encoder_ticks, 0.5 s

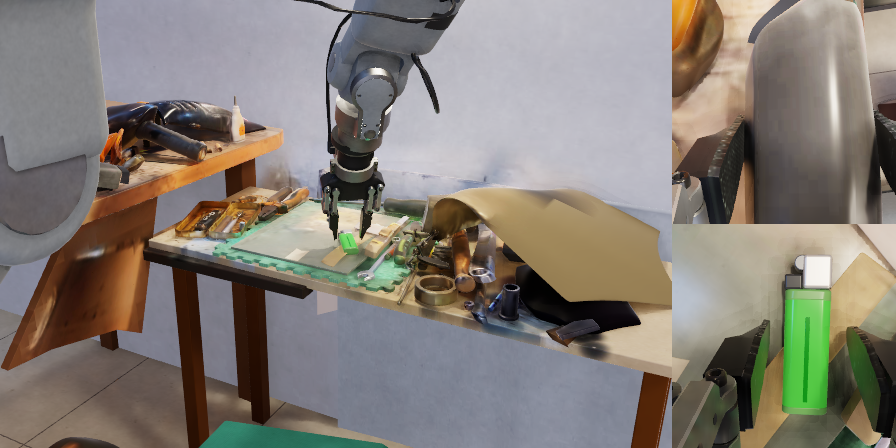R joints 24 65 -104 80 113 -19 13, 542 -78 30, 28 21 -94, 59 -81 0, 40. L joints -12 -14 86 -134 -111 13 -54, 313 240 140, 35 -3 -94, -9 -100 0, 54. Camera -412 -573 474, 82 44 -37, 48 -88 0
2318,2783,862,2957,3335,1828,2197,40,1913,1892,3028,520,781,2195,1435,54

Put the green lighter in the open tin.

2313,2787,860,2954,3334,1829,2199,13,1919,1884,3030,525,782,2186,1429,72
